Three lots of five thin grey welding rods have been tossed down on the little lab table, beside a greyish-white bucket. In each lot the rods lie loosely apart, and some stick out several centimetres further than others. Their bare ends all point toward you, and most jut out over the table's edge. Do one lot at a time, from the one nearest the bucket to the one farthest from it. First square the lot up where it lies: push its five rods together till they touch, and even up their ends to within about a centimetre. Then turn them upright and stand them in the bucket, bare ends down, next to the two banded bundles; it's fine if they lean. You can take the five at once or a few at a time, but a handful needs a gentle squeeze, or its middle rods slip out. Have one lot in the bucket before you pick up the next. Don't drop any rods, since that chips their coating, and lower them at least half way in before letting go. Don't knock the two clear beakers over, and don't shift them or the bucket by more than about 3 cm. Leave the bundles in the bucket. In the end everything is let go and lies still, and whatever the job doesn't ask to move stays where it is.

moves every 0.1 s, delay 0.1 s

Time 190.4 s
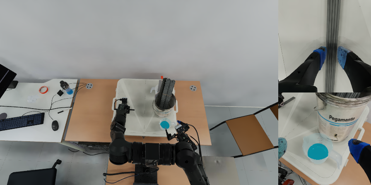C562 R555765326457540581587493549093e578727232 L468813370501596529600500495017e467733309

L499502498
L499502497
L499502497
L500502497
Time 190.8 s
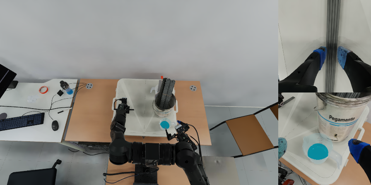C562 R555765326457540581587493549093e578727232 L468813370501596529600500495017e467733309

L501502497
L501502497
L500502498
L500502498
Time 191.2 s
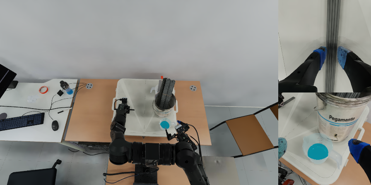C562 R555765326457540581587493549093e578727232 L469813370501596529600500495017e467733309

L499502498
L499502497
L499502497
L500502497
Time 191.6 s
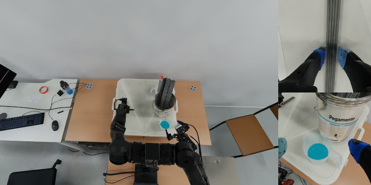C562 R555765326457540581587493549093e578727232 L468813370501596529600500495017e467733309

L501502497
L500502497
L500502498
L499502498
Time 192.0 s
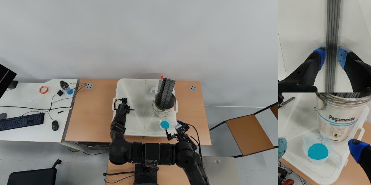C562 R555765326457540581587493549093e578727232 L469813370501596529600500495017e467733309

L499502498
L500502497
L500502497
L500502497
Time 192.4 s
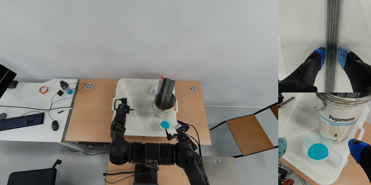C562 R555765326457540581587493549093e578727232 L468813370501596529600500495017e466733309

L500502497
L500491498501501500500
L500480498502502499500
L501460501507502498500
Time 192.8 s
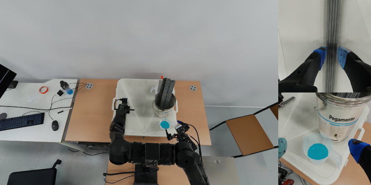C562 R555765326457540581587493549093e578727232 L469811369502596529600500494017e464734307

L504447502510502498500
L511439504512503497500
L515437504513504496500
L518439505514504496500
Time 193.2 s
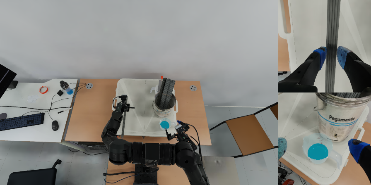C562 R555765326457540581587493549093e578727232 L471791370506592540600497492017e452736298

L518440505514504497500
L519441504513504497500
L519440505513504496500
L519440505513504496500
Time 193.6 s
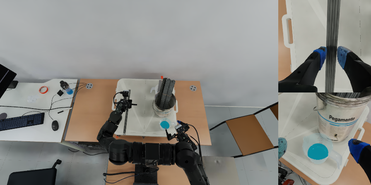C562 R555765326457540581587493549093e578727232 L478768372513583554599494486017e447734296

L519438507514503497500
L519437507514503497500
L519437506514503497500
L521438508515504496500
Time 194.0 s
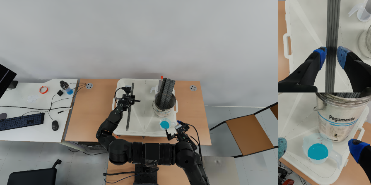C562 R555765326457540581587493549093e578727232 L486745373519573566598491481017e447731300

L525439509516504496500
L530442510517504495500
L535444510517505495500
L540449511517505495500
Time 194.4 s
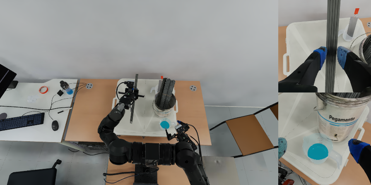C562 R555765326457540581587493549093e578727232 L494723377526556578596490475017e450727307

L544451513519505495500
L549458514519506495500
L551464515519506495500e541503514
L546474514516505496500e539505509
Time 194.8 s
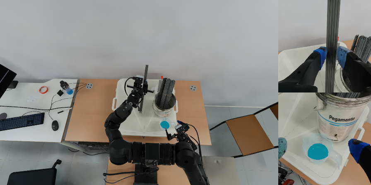C562 R555765326457540581587493549093e578727232 L511704382534532588594491467017e460725314

L542483511512505495500
L536487511511504497500
L525491507508503498500
L526492507508503498500
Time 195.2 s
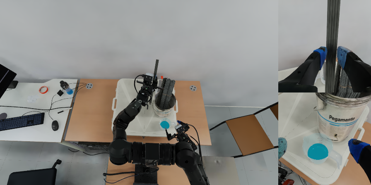C562 R555765326457540581587493549093e578727232 L526697386540515590592491461017e472726316

L527492509509502498500
L529494508508503498500
L525494506507503499500
L518495505506502499500e504492505
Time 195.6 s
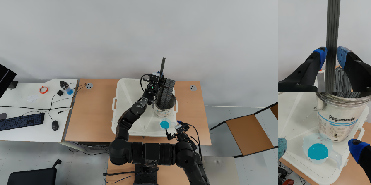C562 R555765326457540581587493549093e578727232 L535695390543503590590493457017e478726316

L515495503505502499500e501492506
L512496503504501500500
L508496504504500500500
L509497502503501499500
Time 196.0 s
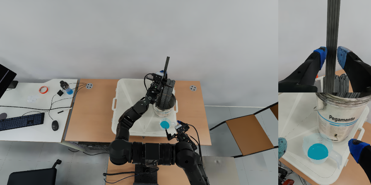C562 R555765326457540581587493549093e578727232 L540693391545498589589494455017e480724318

L510496501503501499500
L510496501503501499500e500493504
L510496501504501500500e498492505
L506497501503500501500
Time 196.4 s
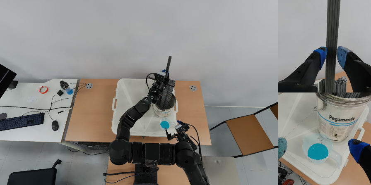C562 R555765326457540581587493549093e578727232 L545693391546494589588494454016e481723318

L501498501
L500498500
L500498499
L501498499
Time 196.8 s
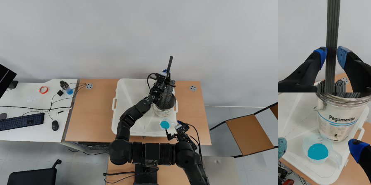C562 R555765326457540581587493549093e578727232 L545692392546493589589495454016e481722319

L501498499
L501497499
L500498500
L500498500
L500498500
L501498499
L501498499
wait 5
L498514499
L496529498
L497529498
L496532499
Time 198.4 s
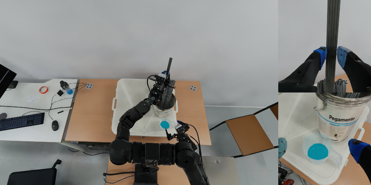C562 R555765326457540581587493549093e578727232 L545697391545492589589494454016e481724317

L496531498
L494541498
L495534498e490510492
L496532497e491508493
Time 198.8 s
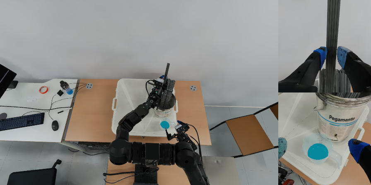C562 R555765326457540581587493549093e578727232 L543709391546492588588494454016e478730313

L496533497
L495541497
L497535497
L498532495
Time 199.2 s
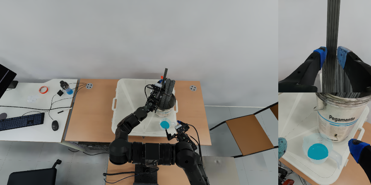C562 R555765326457540581587493549093e578727232 L542721390545492589589495454017e476734310

L499533493
L498538493
L499534494
L500526495
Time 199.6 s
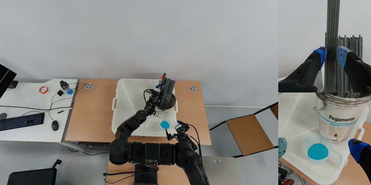C562 R555765326457540581587493549093e578727232 L540733388545492589589495455017e476737306

L500521495e498501498
L501520495e498501499
L502519495
L500513497
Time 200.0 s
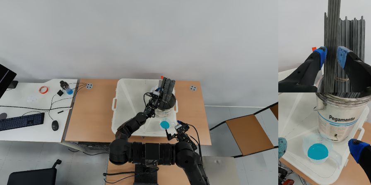C562 R555765326457540581587493549093e578727232 L540740387546492589589495454017e476738305

L500509498
L500509498
L501509497
L501511497
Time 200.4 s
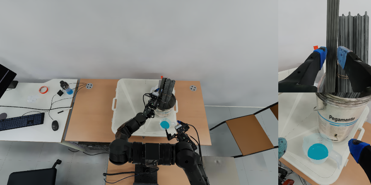C562 R555765326457540581587493549093e578727232 L539742387545492589589496455017e476738304

L502512496
L501512496e499499502
L502509497499501500514e498498502
L502507498499502501514
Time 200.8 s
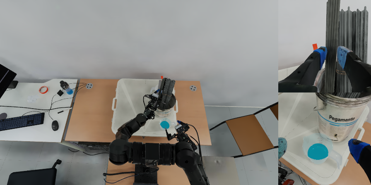C562 R555765326457540581587493549093e578727232 L540745386545491589589495454019e476739304

L501505499499501501509
L500503499
L500503500
L500503500
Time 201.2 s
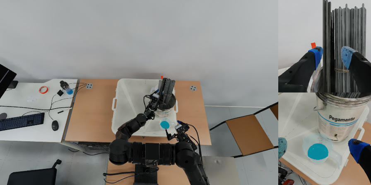C562 R555765326457540581587493549093e578727232 L540745385546491588588495453029e476738304

L500503500
L500503499
L500503499
L500503499
L500503499
L500503499
L500503499
L500503499
L500503499
L500503500
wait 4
L495498488
L490495476
L486496470500500500520
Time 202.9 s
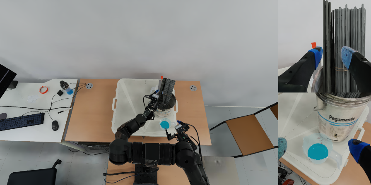C562 R555765326457540581587493549093e578727232 L539745383546491588588495453029e474739303

L487498472499500500520
L489498477500500500512
L492497482
L494499486
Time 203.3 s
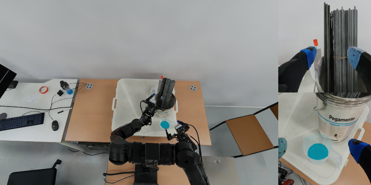C562 R555765326457540581587493549093e578727232 L534743374546491588588495453049e465741298

L494499489499500500511
L495500491499500500511e497506486
L495499492500500500507e499506486
L495501493
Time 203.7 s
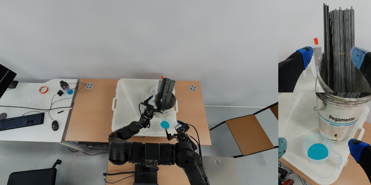C562 R555765326457540581587493549093e578727232 L532743370547492588588496453059e462742295

L497498492
L495499493
L496500495
L497500498e501503493
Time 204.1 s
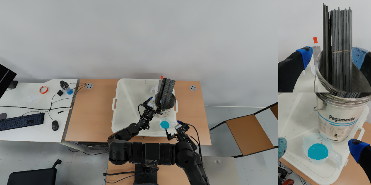C562 R555765326457540581587493549093e578727232 L531743367547491588588495452060e461743292

Le503503494
hold
hold
hold
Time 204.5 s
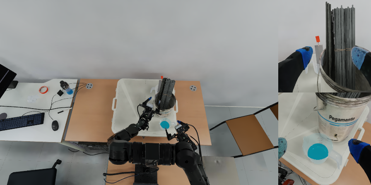C562 R555765326457540581587493549093e578727232 L529743367546492588588496454060e461744290

hold
hold
hold
hold
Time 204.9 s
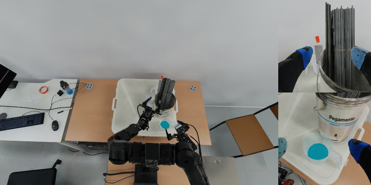C562 R555765326457540581587493549093e578727232 L529743367546492588588496454060e461744290

hold
hold
hold
hold
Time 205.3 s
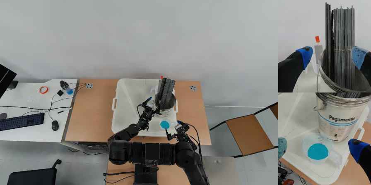C562 R555765326457540581587493549093e578727232 L529743367546492588588496453060e461744290

hold
hold
hold
hold
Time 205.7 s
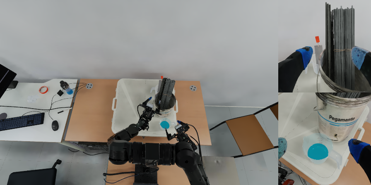C562 R555765326457540581587493549093e578727232 L529743367546492588588496453060e461744290

done
